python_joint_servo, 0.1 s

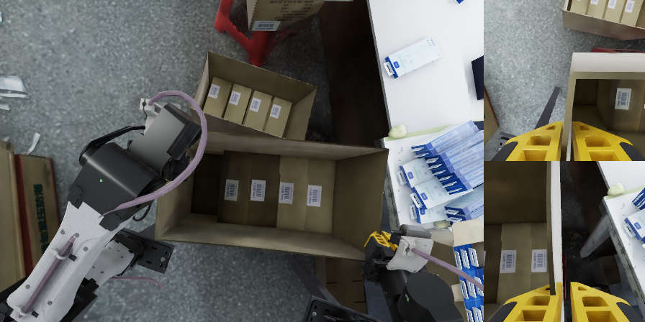R joints 30 62 69 -57 13 11, 265 -198 260, 65 13 -75, 23 -97 3, 5. L joints -17 89 103 -94 -9 -31, 276 258 263, 21 12 -97, 27 -96 -6, 5. Camera 271 122 848, 7 -1 -100, 34 -94 4
right.servo_j([0.521, 1.090, 1.209, -0.997, 0.218, 0.198])
right.gripper.move(0.005)
left.servo_j([-0.289, 1.553, 1.792, -1.641, -0.164, -0.538])
left.gripper.move(0.005)

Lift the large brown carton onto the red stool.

right.servo_j([0.301, 1.023, 1.122, -0.966, -0.089, 0.089])
right.gripper.move(0.000)
left.servo_j([-0.455, 1.613, 1.871, -1.645, -0.321, -0.632])
left.gripper.move(0.000)
